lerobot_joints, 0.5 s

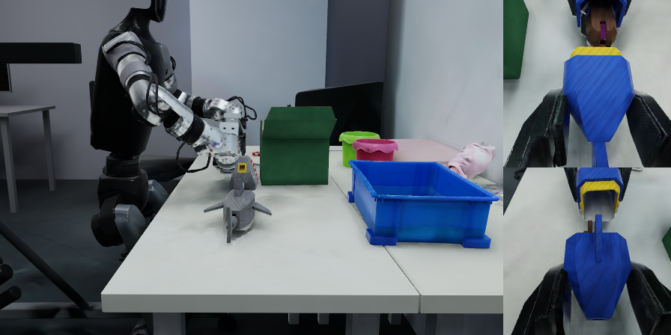R joints -44 -50 67 17 40 -17 49, 222 -26 43, -6 90 -44, 100 5 -3, 41. L joints -21 41 -21 -4 -5 13 -67, 225 67 47, 3 -77 -63, -100 -3 0, 41. Camera 307 -1138 272, -2 98 -20, 100 2 0
{"right_j1.pos": -44.3, "right_j2.pos": -49.6, "right_j3.pos": 67.1, "right_j4.pos": 17.4, "right_j5.pos": 39.9, "right_j6.pos": -17.3, "right_j7.pos": 48.9, "right_grip.pos": 51, "left_j1.pos": -20.7, "left_j2.pos": 41.3, "left_j3.pos": -20.8, "left_j4.pos": -4.1, "left_j5.pos": -5.1, "left_j6.pos": 12.7, "left_j7.pos": -66.7, "left_grip.pos": 51}

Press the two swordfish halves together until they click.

{"right_j1.pos": -44.4, "right_j2.pos": -49.6, "right_j3.pos": 67.1, "right_j4.pos": 17.4, "right_j5.pos": 39.9, "right_j6.pos": -17.3, "right_j7.pos": 48.9, "right_grip.pos": 35, "left_j1.pos": -20.5, "left_j2.pos": 37.9, "left_j3.pos": -23.7, "left_j4.pos": -4.4, "left_j5.pos": -3.2, "left_j6.pos": 14.6, "left_j7.pos": -64.5, "left_grip.pos": 35}
